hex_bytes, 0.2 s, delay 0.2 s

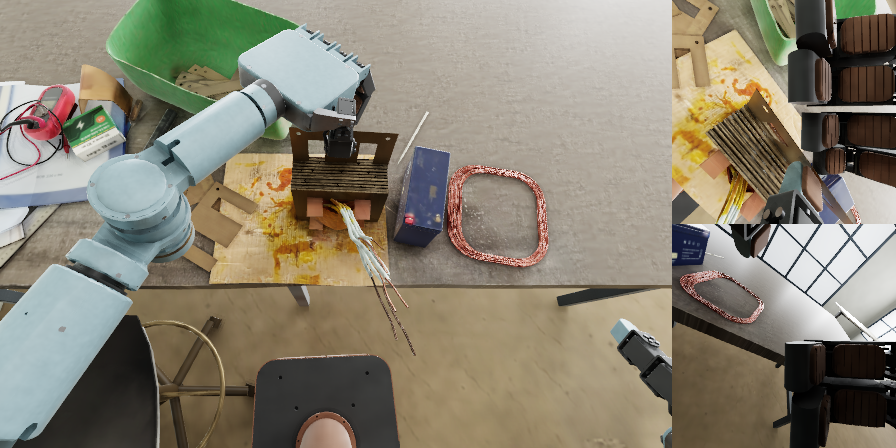R 402 385 13, -4 60 80, -100 0 -4, 145, tips -79 -43 124, -125 -204 91, -101 -217 86, -14 -82 62, 5 -92 53. L 14 380 289, -1 99 -12, 28 12 95, 0, tips -72 85 98, -66 99 98, -37 87 75, -12 83 62, 8 92 54. Camera 562, 2 93 37, 100 -2 0

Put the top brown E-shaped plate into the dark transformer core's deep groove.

80080080080080080000880080080080080080080080080080080080080080080081980A8357F0805800FFF800800800800800800800800800800800800800800800
